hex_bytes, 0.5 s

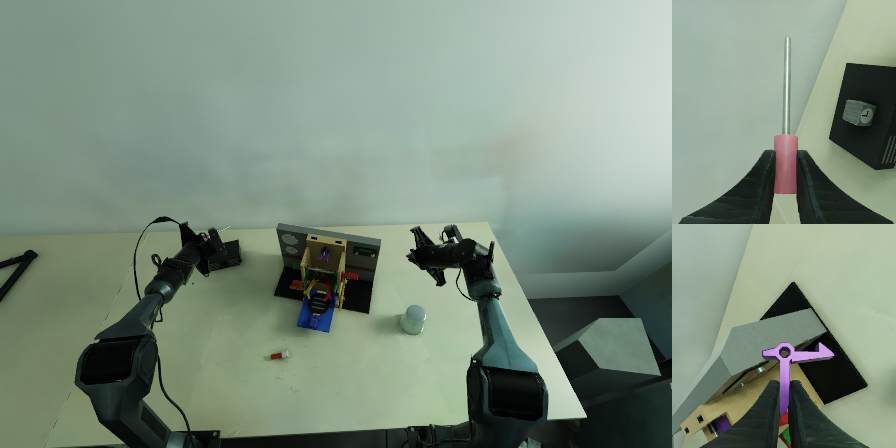R 222 679 474, -33 78 53, 44 63 -64, 5. L -408 733 568, -13 52 84, 29 83 -47, 14. Camera 936, 1 75 66, 100 -1 0

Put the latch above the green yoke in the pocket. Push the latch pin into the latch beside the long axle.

4DA7287738625EBBE6FFFB4579D767977B419D1FFF
